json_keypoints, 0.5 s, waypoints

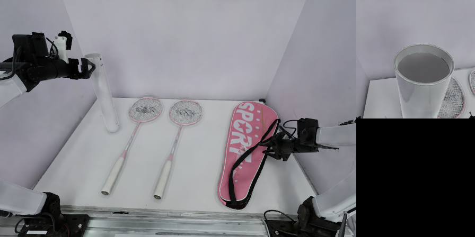R 320 -374 60, 47 53 -71, 47 53 71, 38. L 433 380 380, 94 -15 -32, -16 -99 0, 92. Camera -177 1 658, 75 1 -66, 3 -100 1
{"right": {"points": [263.5, -436.7, 145.0, 306.6, -389.0, 39.6, 333.8, -358.4, 80.5]}, "left": {"points": [320.3, 398.1, 418.0, 423.9, 325.1, 379.6, 441.3, 435.7, 379.7]}}

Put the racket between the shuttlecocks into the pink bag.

{"right": {"points": [263.6, -437.0, 144.9, 314.3, -380.4, 51.2, 326.0, -367.3, 68.8]}, "left": {"points": [259.2, 381.7, 421.0, 359.1, 307.2, 375.5, 377.9, 418.9, 374.8]}}
